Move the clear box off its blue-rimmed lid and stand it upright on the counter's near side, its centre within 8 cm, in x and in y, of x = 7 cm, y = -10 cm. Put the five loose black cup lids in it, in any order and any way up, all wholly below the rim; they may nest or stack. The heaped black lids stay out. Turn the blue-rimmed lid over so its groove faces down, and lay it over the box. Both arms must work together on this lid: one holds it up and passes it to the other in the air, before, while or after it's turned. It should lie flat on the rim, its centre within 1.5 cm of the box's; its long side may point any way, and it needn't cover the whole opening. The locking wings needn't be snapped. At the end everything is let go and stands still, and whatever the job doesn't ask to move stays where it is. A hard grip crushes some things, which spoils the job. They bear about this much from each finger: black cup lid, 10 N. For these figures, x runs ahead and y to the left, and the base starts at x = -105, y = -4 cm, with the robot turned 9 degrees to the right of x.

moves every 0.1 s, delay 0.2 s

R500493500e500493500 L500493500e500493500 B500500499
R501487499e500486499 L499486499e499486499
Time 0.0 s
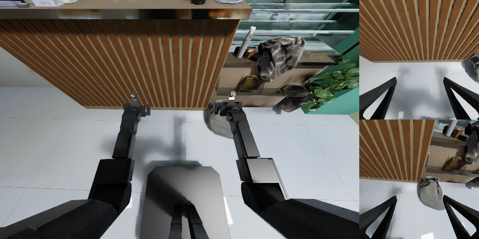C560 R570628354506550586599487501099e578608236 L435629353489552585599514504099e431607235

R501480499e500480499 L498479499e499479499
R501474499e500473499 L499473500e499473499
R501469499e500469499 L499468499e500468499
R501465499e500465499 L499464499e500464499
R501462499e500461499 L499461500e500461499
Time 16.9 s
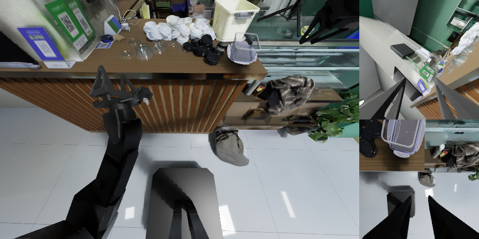C560 R607542352500594535600500500036e638513265 L452543317477454585538577552060e424604220

B520506499
B520506499
B520507500
B520507500
B520507499
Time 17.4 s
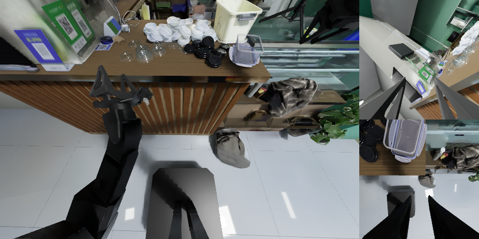C560 R605541352500594535600500501036e636513266 L449542316476454585537577552060e423603219

B520506499
B520506500
B520506500
B520506499
B520507499
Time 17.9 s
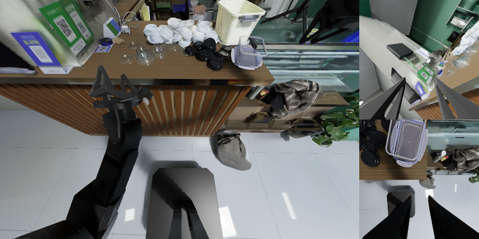C560 R609543351500594535600500499036e639515263 L453545316477454586538577552060e424605220

B520507500
B519507500
B520506500
B520506500
B520506499
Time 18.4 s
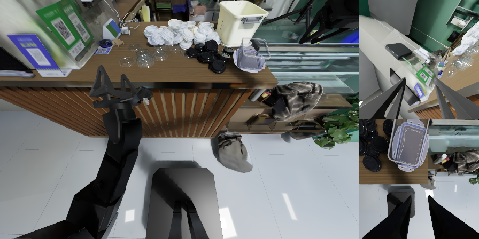C560 R607538350500594535600500500036e638509263 L451539315476454585538577552060e424599218

B520506499
B520507499
B520507500
B520507500
B520506499
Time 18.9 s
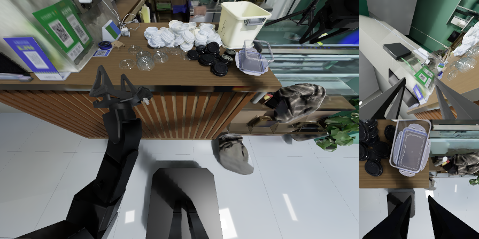C560 R608546352500594535600500500036e638517266 L452547317476454585538577552060e424607221

B520506500
B519506500
B519506500
B519506499
B520507499
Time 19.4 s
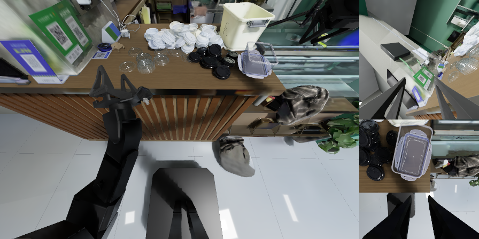C560 R610541349500594535600500499036e640513262 L454543315477454586538577552060e426603219

B520507499
B520507500
B520507500
B520506500
B520506499
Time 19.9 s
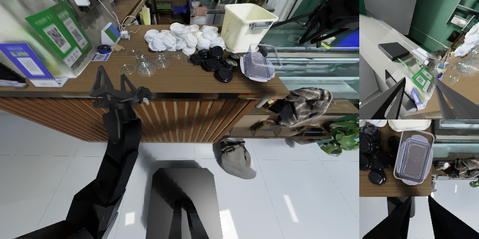C560 R608543353500594535600500500036e638514266 L452544317476454585538577552060e425605221

B520506499
B520506500
B520506500
B520507499
B520507499
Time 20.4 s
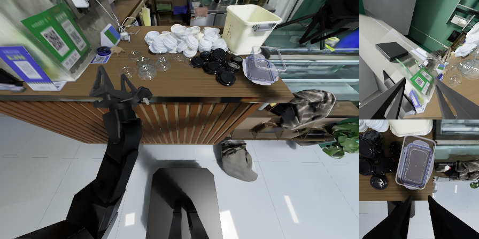C560 R608545351501594535600500499036e637517264 L452546317477454586538577552060e423607221

B520507500
B520506500
B520506499
B520506499
B520506500
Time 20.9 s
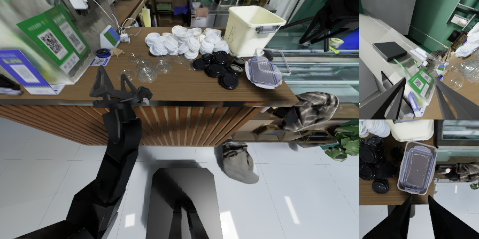C560 R608545352500594535600500500036e638517265 L452546317477454585538577552060e424607221

B520507500
B520507499
B520507500
B520506500
B519506499
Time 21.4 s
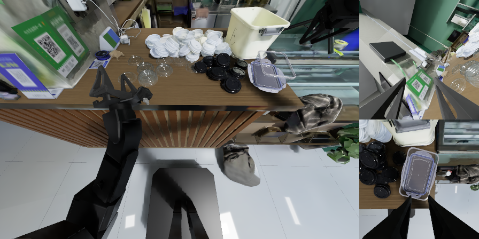C560 R612540354500594535600500500036e642512267 L456541319477454585538577552060e428602222

B519506499
B519506500
B520507500
B520507499
B515505500
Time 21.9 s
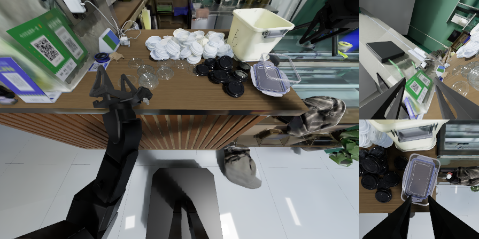C559 R611538354500594535600500500036e641510266 L455540319477454585538577552060e427600223

B511504500
B506502500
hold
hold
hold
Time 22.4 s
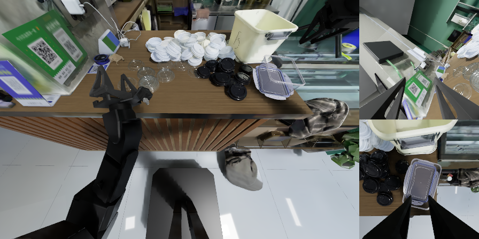C560 R607542350500594535600500500036e637514264 L451543315477454585538577552060e423604219

R493509504499504498494
R487520507497509497494
R475530510494509495500
R468532513494508494500e477493537
R471525512496507495500
R478518511498506495500
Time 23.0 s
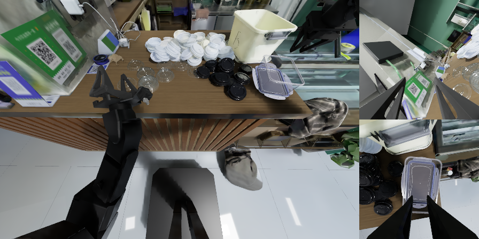C560 R605552352510595528598495482030e634514269 L451543315477454585538577552060e423604219

R484520509498506496500
R487521507497505497500e483493521
R490518505497503498500e486489516
R495509504
R496503506
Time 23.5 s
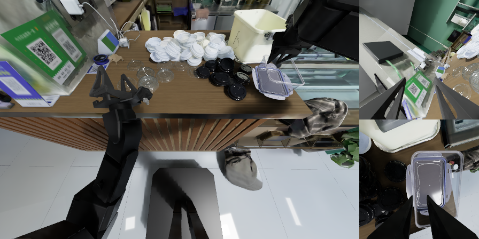C560 R597565355519596522595488471030e626514281 L451543315477454585538577552060e423604219

R495507503
R494509502e494491506
R493509502e493488506
R497502503
R495499505
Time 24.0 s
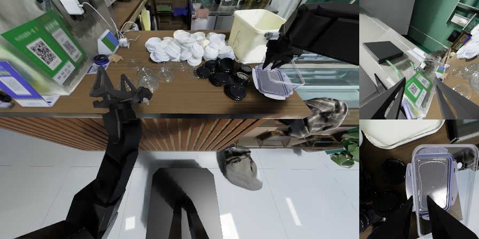C560 R597570355519596521595488470030e624512282 L451543315477454585538577552060e423604219

R494504504
R494502503e494492506
R493502502499499500494e494491505
R496495503500499498494
R495492506502499500488
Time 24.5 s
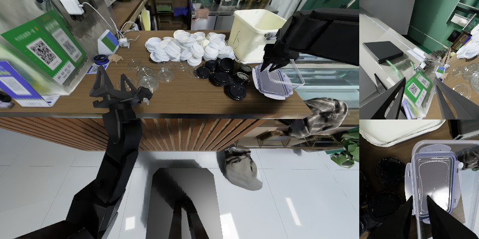C560 R597573355519596520595487470028e623511283 L451543315477454585538577552060e423604219

R495493505502499500488
R496495504501499500489
R496495504501499500492
R498496503501500500494
R500497502501500500495
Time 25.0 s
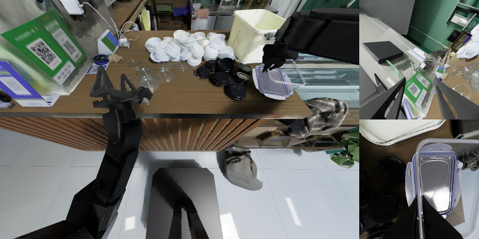C560 R596573356519596520595487471007e623510284 L451543315477454585538577552060e423604219

R500497501
R500497501
R500497501500500500504
R500497501
R500497501
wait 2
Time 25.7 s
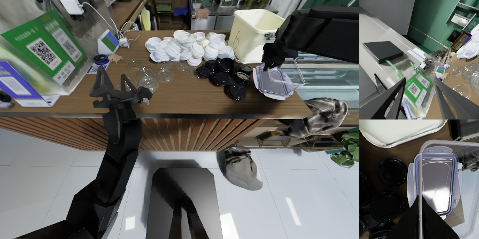C560 R596572356520596521595487471004e622509284 L451543315477454585538577552060e423604219

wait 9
R500490500
R499481499
R493472497501495499500
R486472492501489499500
R476478485500484500500e502476491
R472484480499483500500e502476491
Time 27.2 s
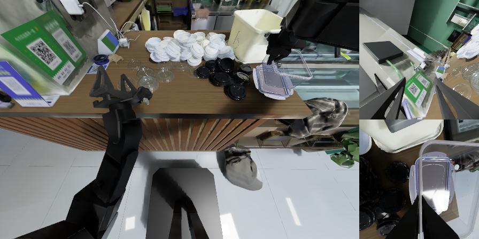C560 R594563357519596523596487474004e622505283 L451543315477454585538577552060e423604219

R482491480498488499500
R482498481499487500500
R478502478498483500500
R473501476498480500500e504490492
R470499476499480500500e502488494
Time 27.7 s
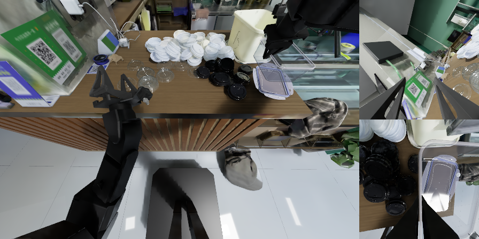C560 R581556352513595527599487499004e622498282 L451543315477454585538577552060e423604219

R471501475499481500500
R468505474498480500500
R479506480498488500500
R478505481499488500500
R471505479498483500500
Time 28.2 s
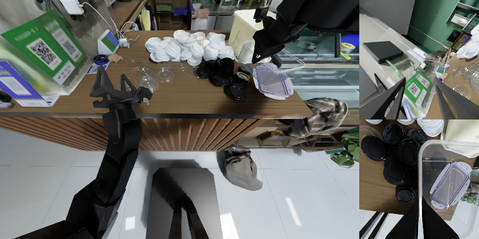C560 R567555343504595530594486530004e622495280 L451543315477454585538577552060e423604219

R476504482498486500500e495492503
R474503482499486500500e493492505
R471503478498483499500
R476505481498487500500
R474505481498487500500
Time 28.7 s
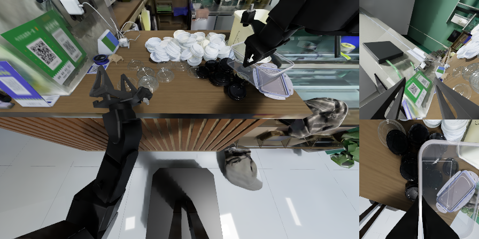C560 R557556338498595530586486550004e620493282 L451543315477454585538577552060e423604219

R471505478498483500500
R475504481498486500500
R475503481499486501500
R471503479499483501500
R476503481499487500500
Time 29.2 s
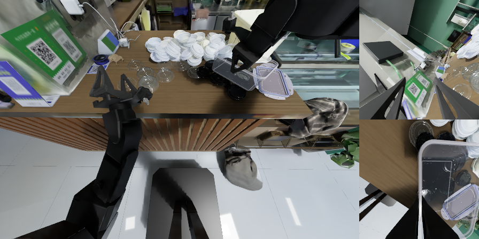C560 R545556332491596528572486568004e617492285 L451543315477454585538577552060e423604219

R474505480499486500500
R472505478499483500500
R478505481498487500500
R477506482498486500500
R475507481498483500500
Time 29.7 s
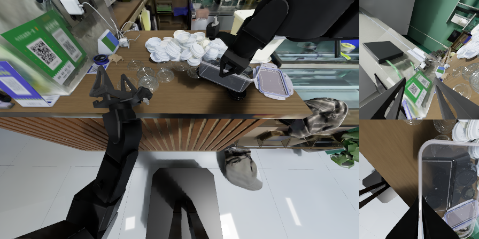C560 R533557325485595526554486583004e612491289 L451543315477454585538577552060e423604219

R469510478499480500500
R469512479499480501500
R474515479498480500500
R477517481498481500500
R487512488498489500500
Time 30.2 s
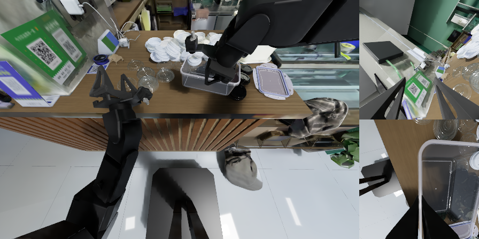C560 R520560318478595521525485596004e605492295 L451543315477454585538577552060e423604219

R491513492498491500500
R491514494498489500500
R490516492497490499500
R495516496498495499500e494514508
R499514498e499514505
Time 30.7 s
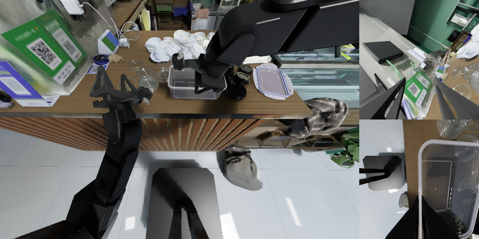C560 R512564313473595514501485599004e600495299 L451543315477454585538577552060e423604219

R500514497
R500509498
R500509497
R499512497
R499512496
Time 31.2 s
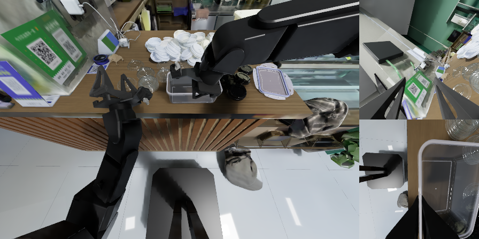C560 R511569313474596513498486599004e598499301 L451543315477454585538577552060e423604219

R500510496
R501506497
R501504497
R501504497
R501504497
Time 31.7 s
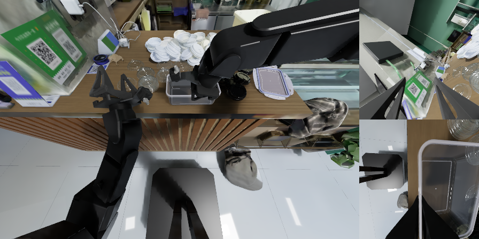C560 R511571312473595513498486599004e598500302 L451543315477454585538577552060e423604219

R501504497
R501503497
R501502498
hold
hold
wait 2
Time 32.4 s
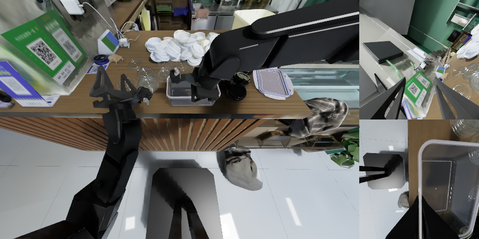C560 R511573312474596512498487599004e598501302 L451543315477454585538577552060e423604219

hold
hold
R500499500500500500526
R500499500500500500526
R500499500500500500517
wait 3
